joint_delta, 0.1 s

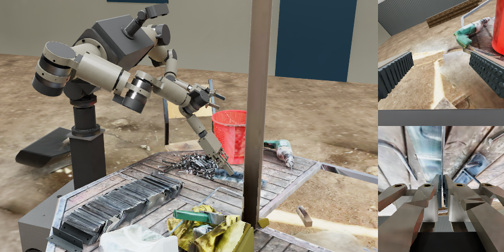R joints 17 109 149 30 -134 41 -92, 571 -108 71, 61 5 -79, -2 100 4, 2. L joints 35 31 -10 -117 58 69 -94, 370 464 172, 94 3 -34, -9 -94 -32, 76. Camera 966 -1674 852, -32 88 -34, 94 34 0

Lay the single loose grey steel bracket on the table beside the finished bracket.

R485507503475496488491498
